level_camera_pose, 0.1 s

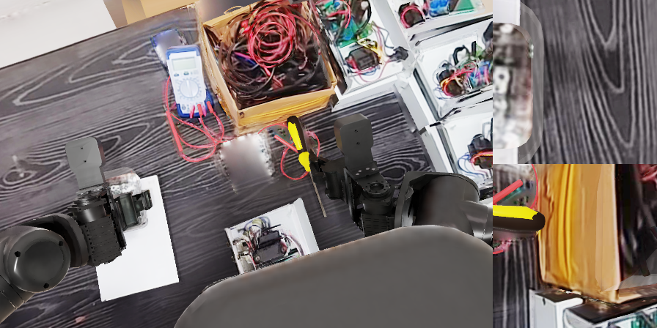R 152 841 230, -19 75 64, 96 0 29, 49. L -232 866 139, -8 94 33, 97 0 25, 83. Camera 939, 0 97 24, 100 0 0
R538710307481575564596500529049 L442716285492594533597500525083

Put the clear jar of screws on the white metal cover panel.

R535713308481575563596500529050 L442717284492594532597500525105
